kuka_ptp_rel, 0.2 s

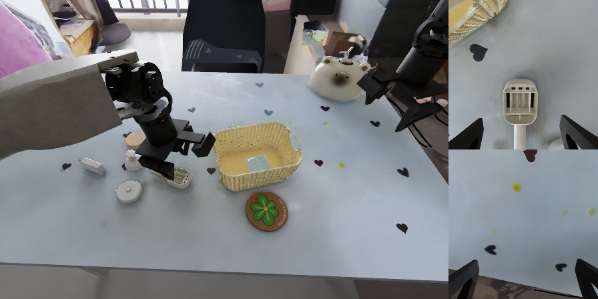R joints -88 -66 80 109 2 -26 99, 527 -294 162, 0 0 -100, 96 28 0, 89. L joints 90 62 -92 -122 11 38 80, 448 168 82, -5 -14 -99, -94 35 -1, 69. Torso joints -555. Base. Head 0 51. Camera 159 62 492, 63 0 -78, 0 -100 0

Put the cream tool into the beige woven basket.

L: PTP_REL {A1 -0.45, A2 0.04, A3 -0.15, A4 0.00, A5 -0.68, A6 -1.18, A7 -0.58}
L: GRIP(70.0)
